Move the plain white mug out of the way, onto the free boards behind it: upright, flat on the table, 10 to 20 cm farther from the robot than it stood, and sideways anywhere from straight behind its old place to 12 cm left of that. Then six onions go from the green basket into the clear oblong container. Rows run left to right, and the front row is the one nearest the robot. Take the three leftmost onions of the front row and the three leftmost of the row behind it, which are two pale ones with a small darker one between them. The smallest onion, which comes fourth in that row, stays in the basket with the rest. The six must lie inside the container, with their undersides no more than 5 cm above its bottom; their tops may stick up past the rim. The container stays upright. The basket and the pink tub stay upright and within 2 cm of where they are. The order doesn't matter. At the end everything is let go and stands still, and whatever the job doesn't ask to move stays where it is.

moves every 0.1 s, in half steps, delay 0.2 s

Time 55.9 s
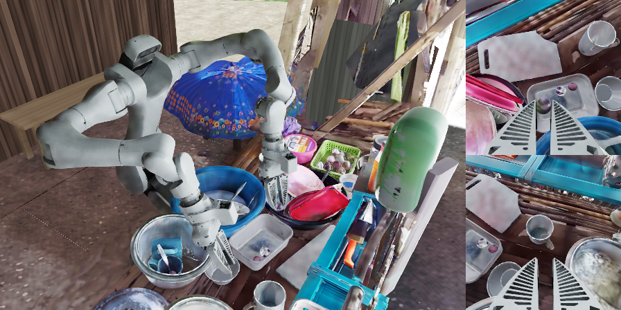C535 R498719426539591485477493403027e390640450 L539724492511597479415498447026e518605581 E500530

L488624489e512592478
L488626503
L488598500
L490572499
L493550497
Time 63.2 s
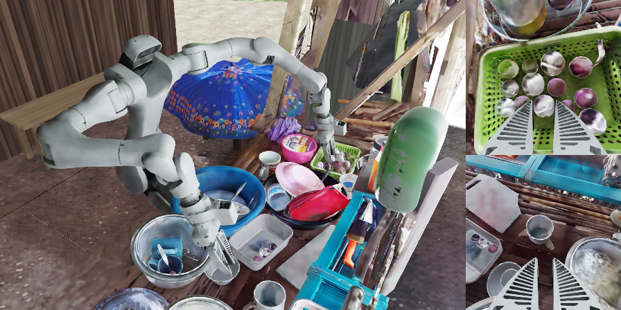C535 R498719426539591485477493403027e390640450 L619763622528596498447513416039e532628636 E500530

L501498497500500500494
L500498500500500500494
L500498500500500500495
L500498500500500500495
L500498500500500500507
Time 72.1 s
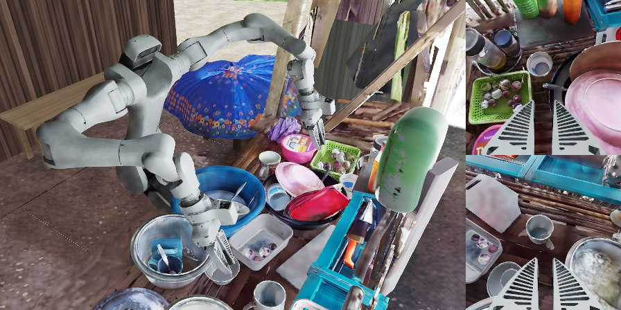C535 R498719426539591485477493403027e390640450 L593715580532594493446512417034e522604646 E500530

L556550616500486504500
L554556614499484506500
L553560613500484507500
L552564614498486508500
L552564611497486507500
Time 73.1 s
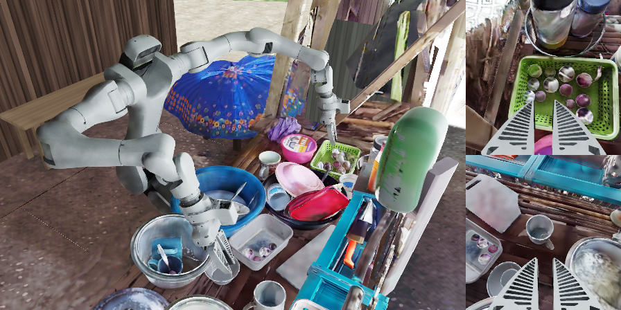C535 R498719426539591485477493403027e390640450 L620743629527596498464508407034e528619644 E500530

L497510502
L497502499
hold
L502516499
L505530497
L508540497
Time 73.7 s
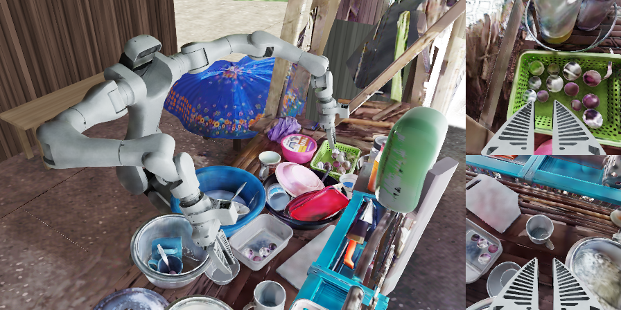C535 R498719426539591485477493403027e390640450 L621748630527596498465508407034e530623641 E500530

L508544497
L506542499
L506540499
L505532497
L503528493
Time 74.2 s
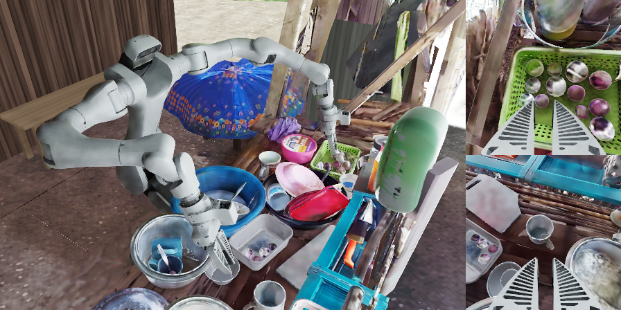C535 R498719426539591485477493403027e390640450 L623757630527596498465508407034e533628635 E500530

L502522492
L502520492
L500512493
L498506497e499506506
L499500498500500500495e499502510
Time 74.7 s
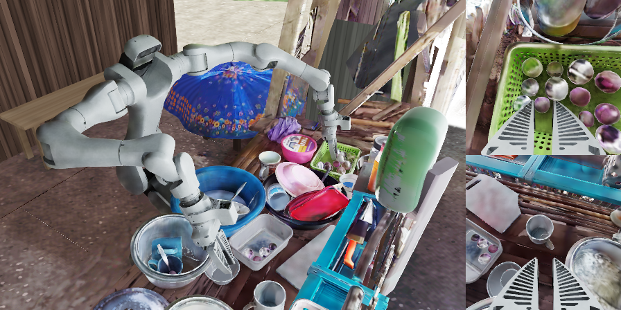C535 R498719426539591485477493403027e390640450 L624763629527596499465509407034e534633631 E500530

L492506510501498502495
L494504506501500502494
L496502505500500500494
L498500501500500500494
L500500500500500500494
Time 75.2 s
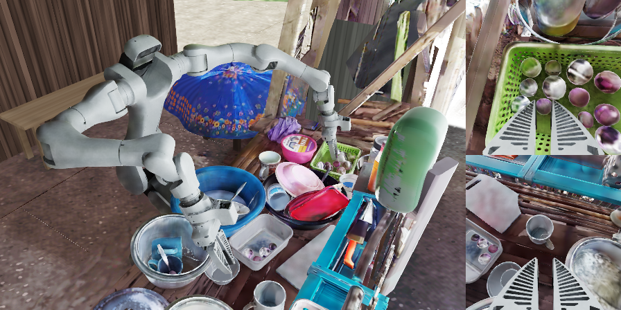C535 R498719426539591485477493403027e390640450 L624763629527596498464508407028e534634631 E500530

L500500500500500500495
L499500498500500500507
hold
hold
hold
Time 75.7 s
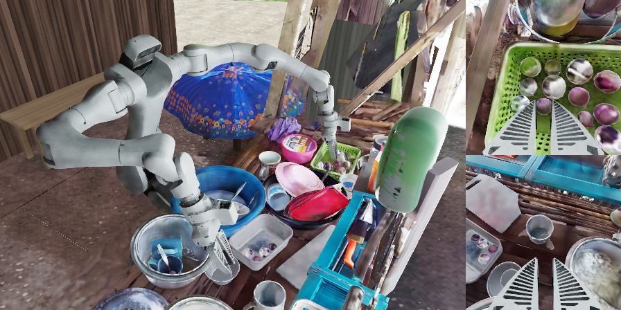C535 R498719426539591485477493403027e390640450 L624763629527596498465508407027e534633632 E500530

hold
L498484501
L496470500
L492440498
L489418497
L477408467499504498500
L463410440500508496500
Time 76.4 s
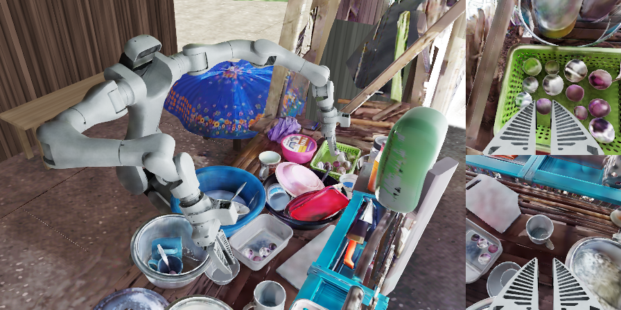C535 R498719426539591485477493403027e390640450 L622756629527596499464509407027e532628637 E500530

L451412413500510496500e466462563
L445414407500512496500
L439424409501514497500
L440422408502514496500
L442422399500514496500
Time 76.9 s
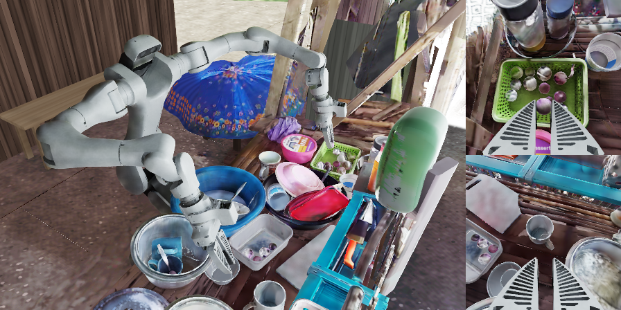C535 R498719426539591485477493403027e390640450 L611735612529596498458511410027e525618649 E500530

L442428395500514496500
L443438392498514497500
L442444388496514498500
L440454384496514498500
L439462382494514499500
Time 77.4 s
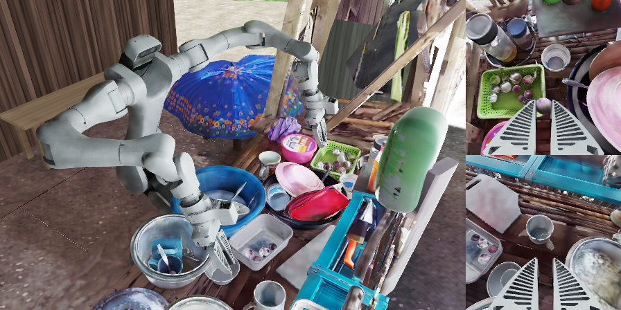C535 R498719426539591485477493403027e390640450 L595719587530595494448511415027e523611649 E500530

L438470381493514500500
L437474379493514500500e502458447
L434480381494516501500e501456433
L433476377495516503500
L430486379495514508500
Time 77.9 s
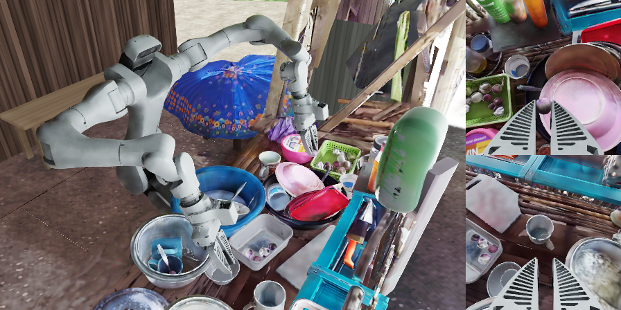C535 R498719426539591485477493403027e390640450 L579712559528595486438507422027e524603639 E500530

L426496381497514511500
L422504386500516514500
L420508385501516516500e491482386
L415514390503516517500e484490378
L415512390503516517500
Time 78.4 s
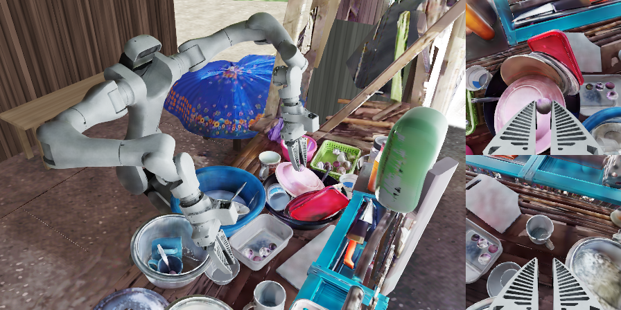C535 R498719426539591485477493403027e390640450 L561709529517596480429498430027e524598618 E500530

L413518389503516520500
L412524392504516518500
L412544399504514518500
L411560405503514517500
L418588424503510512500
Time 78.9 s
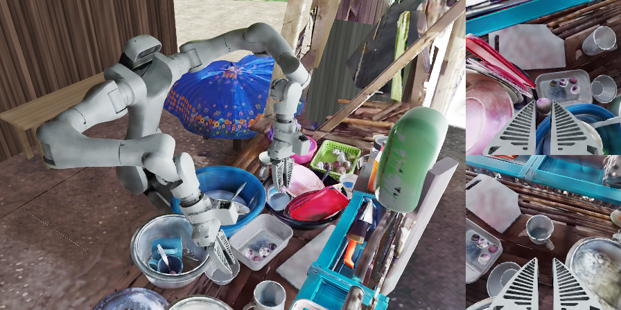C535 R498719426539591485477493403027e390640450 L541712502499598480422487439027e520601589 E500530

L424608439503506508500
L448618462
L465620477
L482618490e515582491
L491614496e513586494
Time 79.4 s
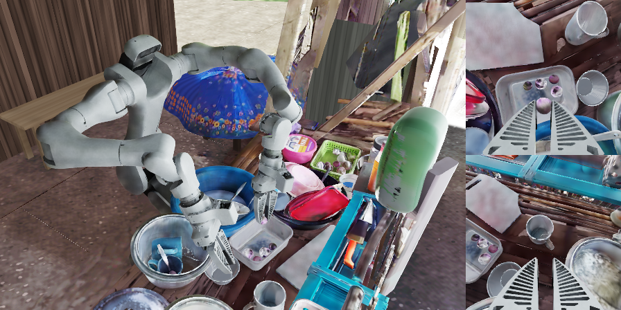C535 R498719426539591485477493403027e390640450 L525734487491598482419482444027e515618571 E500530

L493598504
L492574503
L493548497
L497538499
L498522497
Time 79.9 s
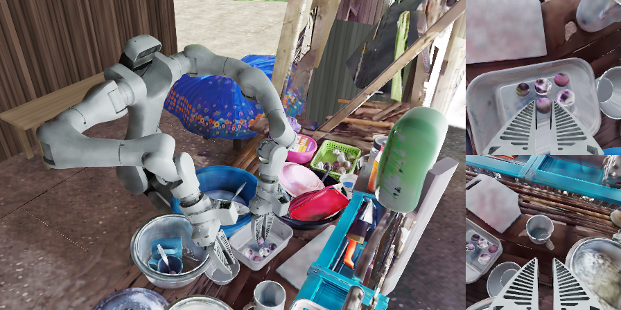C535 R498719426539591485477493403027e390640450 L524756486491598482419482444027e516633568 E500530

L498510497
L501502497499500498514
L501502497499500498512
L504500500499500498508
L506500499
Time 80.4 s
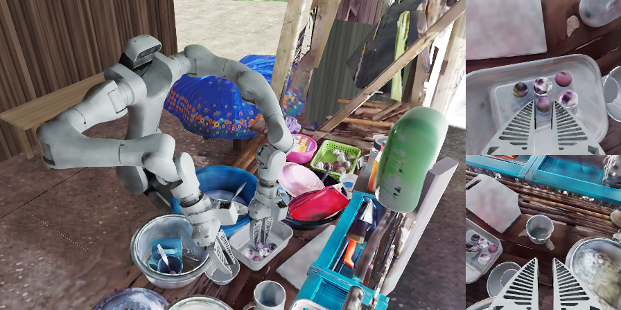C535 R498719426539591485477493403027e390640450 L523760486490598482419482444034e515635567 E500530

hold
hold
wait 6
L500486500
L500470500
L500434500
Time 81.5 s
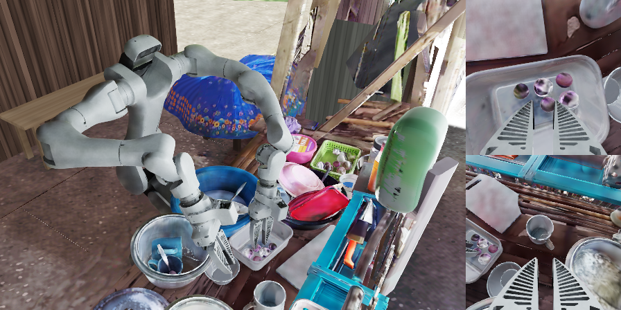C535 R498719426539591485477493403027e390640450 L524760486491598482419482444037e516634568 E500530

L500404500
L507378503
L511366507
L531368520e508434532
L550376535501500497500e506434536
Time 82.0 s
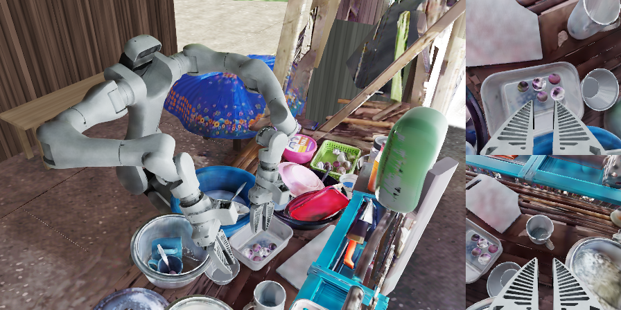C535 R498719426539591485477493403027e390640450 L523743486491598482419482444037e517625571 E500530

L567400562500494493500
L578414576497492488500
L585440591498488485500
L588458601497486483500e517434612
L587474606496484482500e511442616
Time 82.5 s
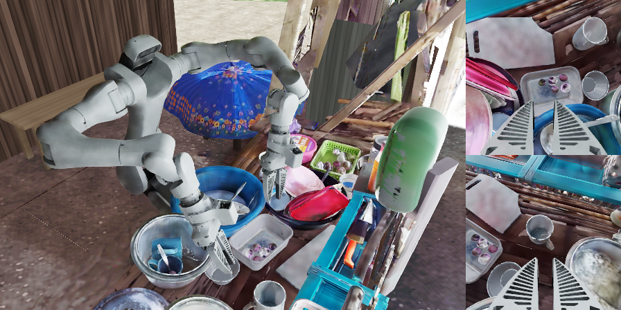C535 R498719426539591485477493403027e390640450 L537715499497598482420486441037e522608587 E500530

L585468600494484478500
L583476604495484480500
L583482608496484482500
L582488609498484485500e491486595
L577494610499484487500e486490584
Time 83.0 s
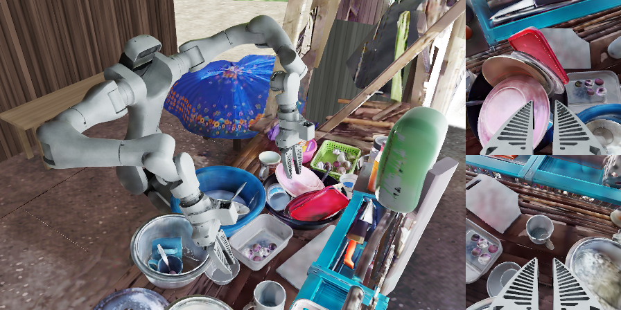C535 R498719426539591485477493403027e390640450 L558710526516597480427498432037e525598614 E500530

L576490604500486488500
L571498607502486492500
L566508614506486494500
L565514617507486496500
L565518617506486499500
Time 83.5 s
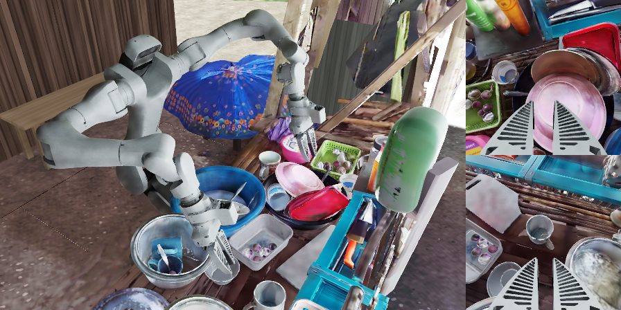C535 R498719426539591485477493403027e390640450 L577711554528595485437507423037e523598635 E500530

L564522618504484500500
L561526618504484500500
L558528617504486502500e495522534
L558534617502486503500
L558536617502486503500
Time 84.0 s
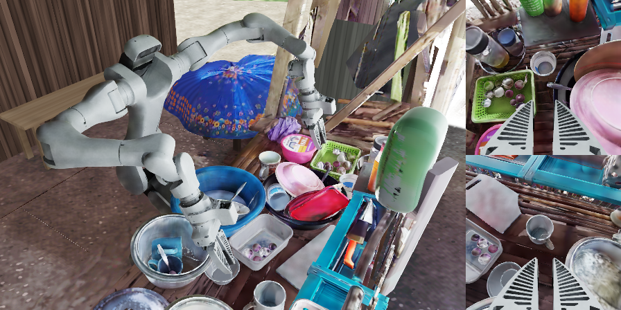C535 R498719426539591485477493403027e390640450 L594716583532595493447512416037e522604646 E500530

L555546616500486504500
L553548616500488504500
L551552617499488506500
L552554614497488507500
L552556614499486506500
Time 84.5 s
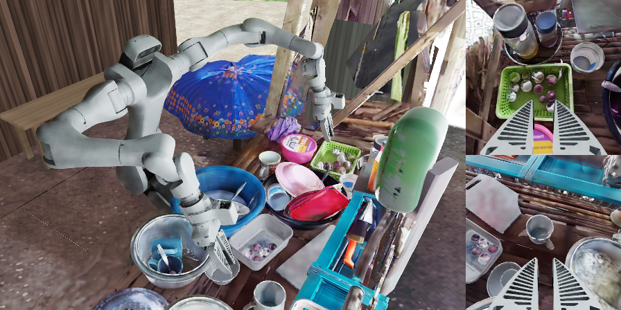C535 R498719426539591485477493403027e390640450 L610725611531595497455512411037e522611650 E500530

L551556612499486506500
L541570590500490504500
L532584567499494503500
L515572535
L503554520
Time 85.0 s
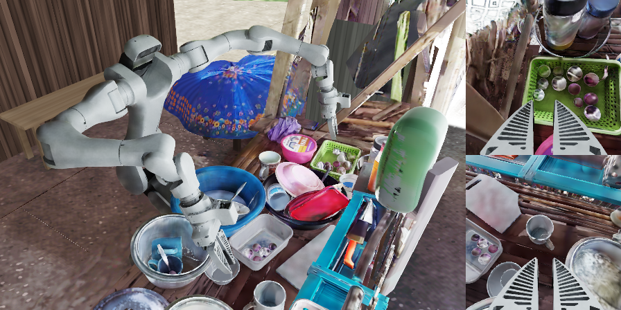C535 R498719426539591485477493403027e390640450 L623739636528596497464508407037e528618644 E500530

L499528503
L499510498
L498502497
L498500497
hold
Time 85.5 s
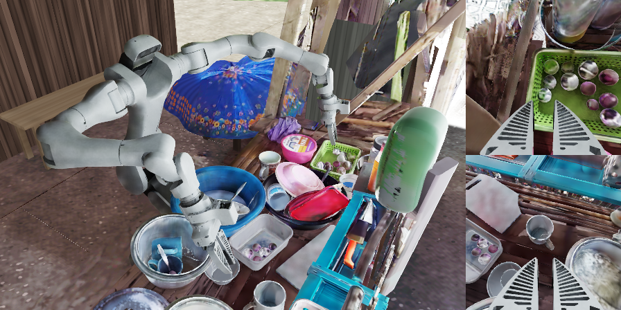C535 R498719426539591485477493403027e390640450 L624748640527596498464508407037e531624639 E500530

hold
hold
L504512500
L509524499
L511536495
L511540495
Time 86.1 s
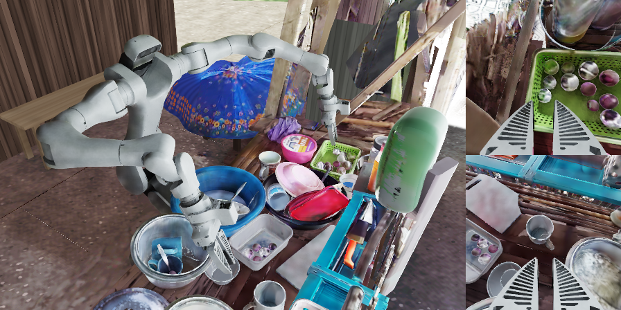C535 R498719426539591485477493403027e390640450 L625749640528596498465508407037e531625638 E500530

L510540496
L508540497
L505538492
L502536487
L499530487
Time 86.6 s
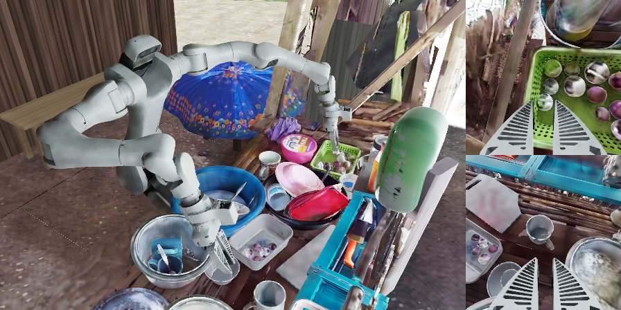C535 R498719426539591485477493403027e390640450 L628758639528596497465508407037e534633630 E500530

L500528488
L499516491
L499508494
L498502497501500502495
L498502497501500502495
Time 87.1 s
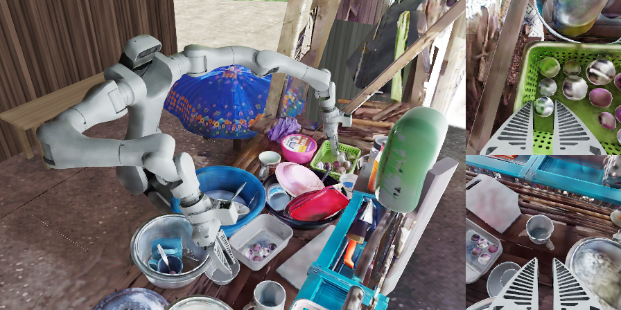C535 R498719426539591485477493403027e390640450 L628763637527596498465508407038e535639625 E500530

L496504498501500502494e500498507
L496504500500500500494e498496513
L488512515501498502495
L499496510503502501495
L500500507503500501507
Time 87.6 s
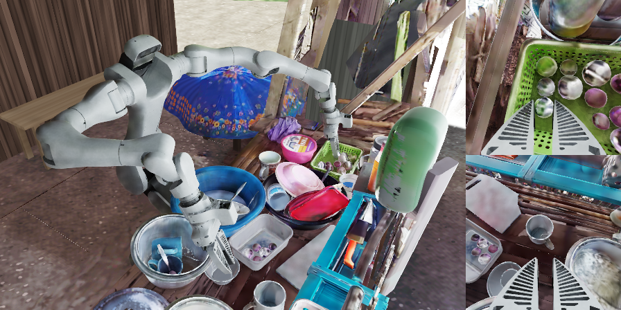C535 R498719426539591485477493403027e390640450 L628763635528596496465507407034e535639625 E500530

L500500507
hold
hold
hold
hold
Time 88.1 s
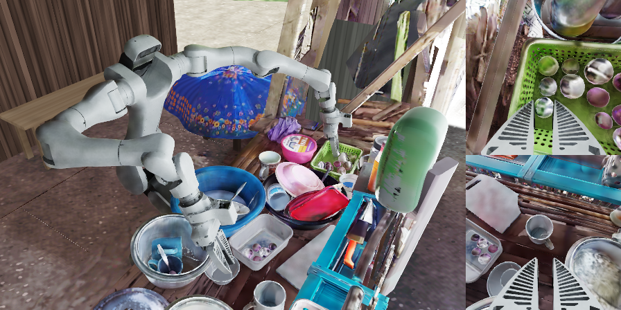C535 R498719426539591484477493403027e390640450 L628763636527596498464508407034e535638625 E500530

L498484501
L496470500
L495438496
L491416494
L478408462500504496500
L465412432500508496500
L451416403498510497500
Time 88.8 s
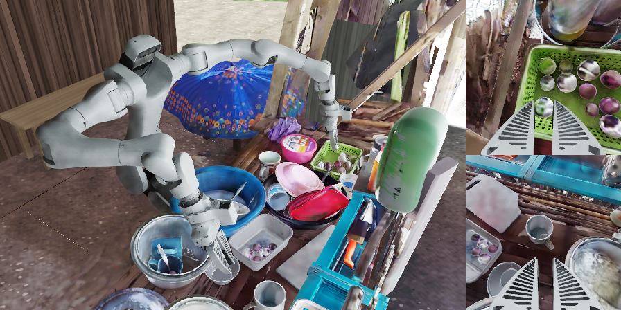C535 R498719426539591485477493403027e390640450 L625752636527596499464509407034e533628634 E500530

L447418396500510496500
L443420394500512496500e469476552
L443420394499512494500e477482538
L437438403501512497500
L442434395500512496500
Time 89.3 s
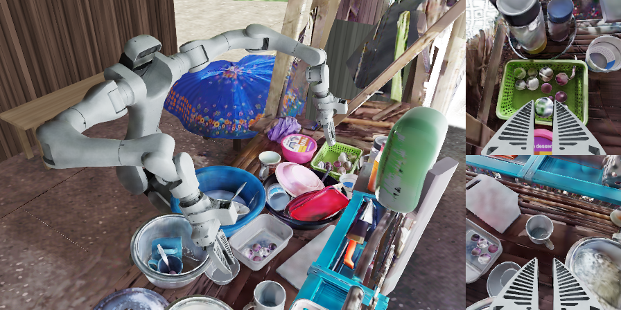C535 R498719426539591485477493403027e390640450 L612733613530595498457512411034e525615649 E500530

L445434388498512497500
L444440387498512497500
L444448384497514495500
L442454380495514496500
L440462380493514500500
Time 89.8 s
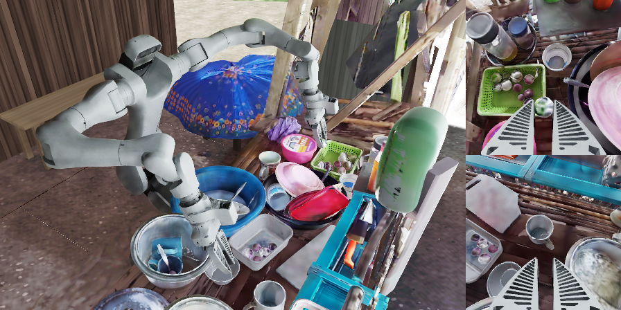C535 R498719426539591485477493403027e390640450 L595719588530595495448512415034e523609649 E500530

L440466377493514500500
L437472376493514500500
L435476376494516501500
L431484381495516503500e501460426
L426492381495516508500e498460417
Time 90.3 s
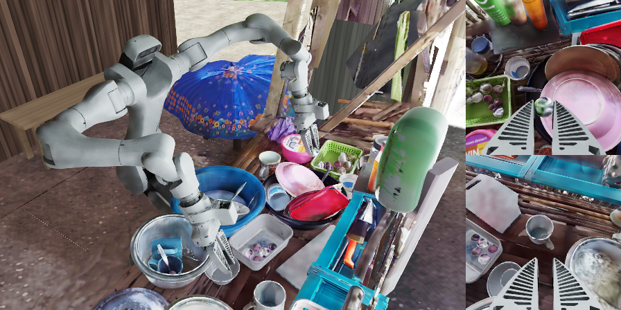C535 R498719426539591485477493403027e390640450 L579711558529595486438507422034e524602638 E500530

L427488378496516509500
L426494381497514511500
L419506385500516514500
L418512386501516516500
L414518388503516517500
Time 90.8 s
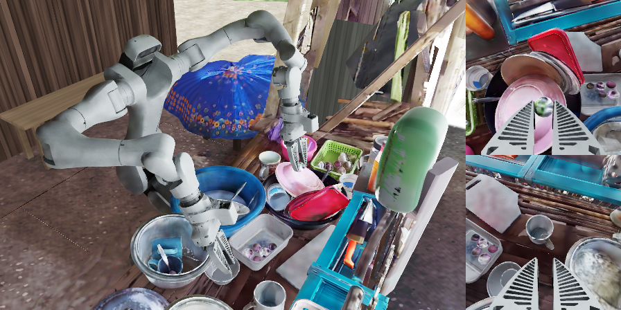C535 R498719426539591485477493403027e390640450 L561709530518596480428499431034e524596618 E500530

L413522389503518517500
L413542394503516517500
L414560400503514517500
L425590422503510512500
L438612437500508507500
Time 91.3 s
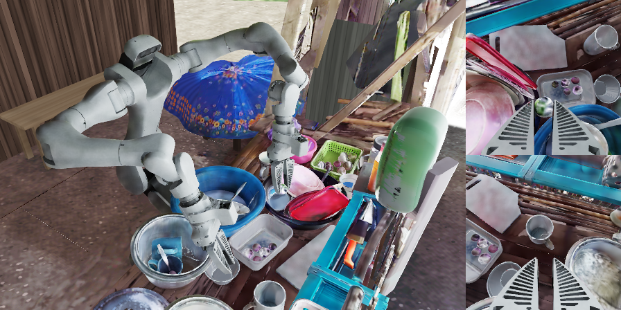C535 R498719426539591485477493403027e390640450 L542714503501598480420489440034e521602592 E500530

L460622461
L474622476
L486618490e517588485
L490612495e514590489
L492594503
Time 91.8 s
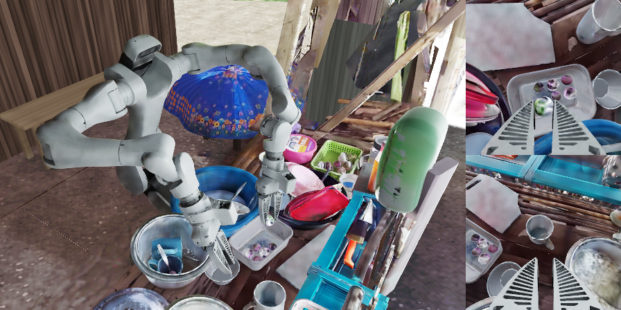C535 R498719426539591485477493403027e390640450 L532741492497598480418486445034e520618578 E500530

L494570499
L496548493
L497538495
L497520495
L500506496
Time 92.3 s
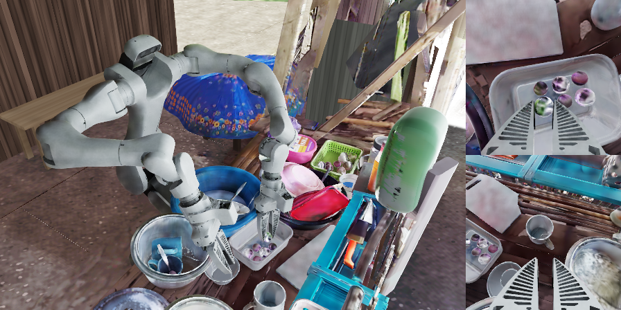C535 R498719426539591485477493403027e390640450 L531759492496598480418486444034e522631575 E500530

L500500496500498500514
L500500496500498500510
L500500496500500500506
hold
hold
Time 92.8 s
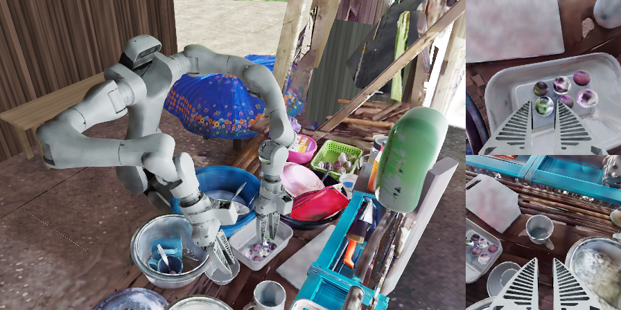C535 R498719426539591485477493403027e390640450 L531761492496598480419486444043e521632575 E500530

hold
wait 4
L500488500
L500476500
L502446499
L503422498
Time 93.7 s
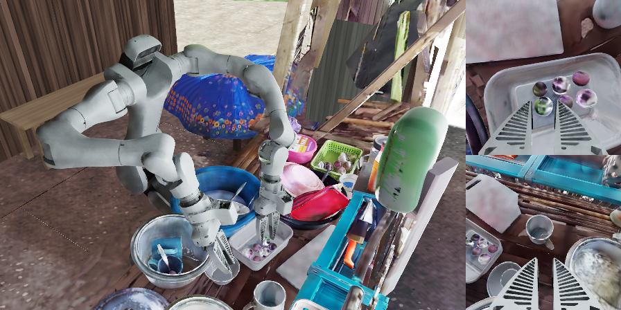C535 R498719426539591485477493403027e390640450 L531760492496598481418486444043e521631575 E500530

L506394499
L507380500
L512386504e507446531
L517398508e505454530
L513434513
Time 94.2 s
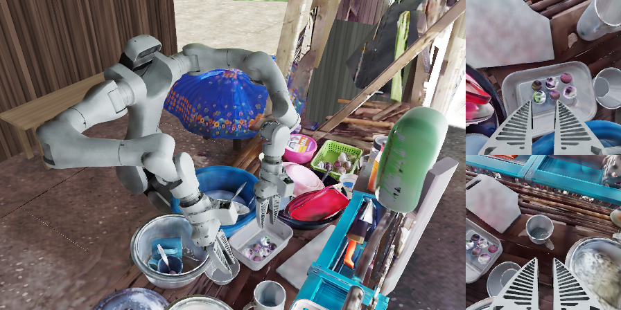C535 R498719426539591485477493403027e390640450 L530738492496598481418485444043e522620578 E500530

L511454507
L505476504
L503488501
L502496499
L502496499
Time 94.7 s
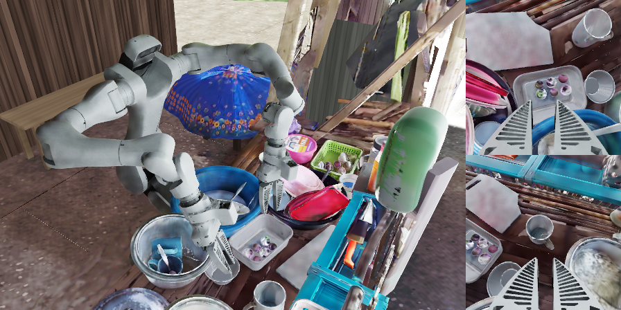C535 R498719426539591485477493403027e390640450 L532726494496598481418486444043e522614582 E500530

L502496499
hold
hold
hold
hold
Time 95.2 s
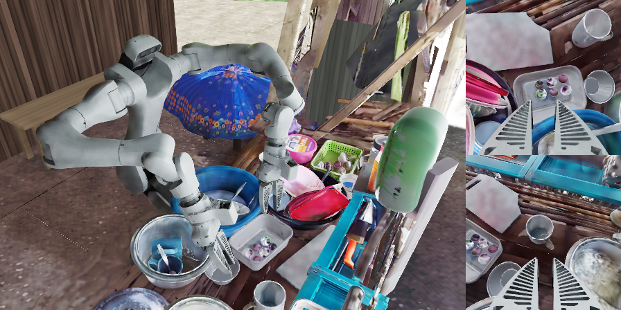C535 R498719426539591485477493403027e390640450 L532726494496598481418486444043e522614582 E500530

hold
hold
hold
hold
hold
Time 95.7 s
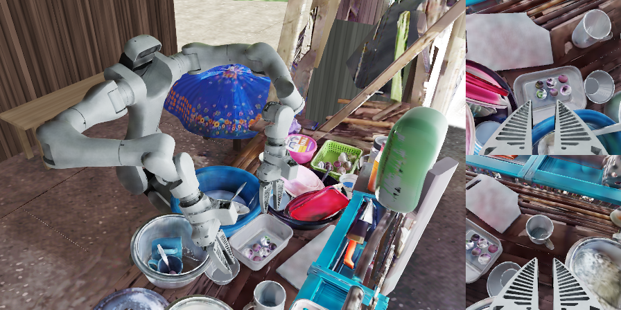C535 R498719426539591485477493403027e390640450 L532726494496598480418486444043e522614582 E500530

hold
hold
hold
hold
hold
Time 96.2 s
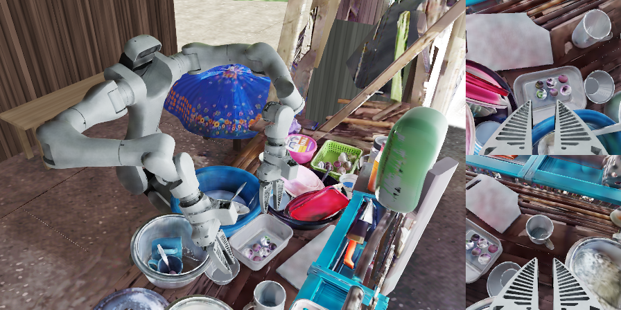C535 R498719426539591485477493403027e390640450 L532726494496598480418486444043e522614582 E500530

done
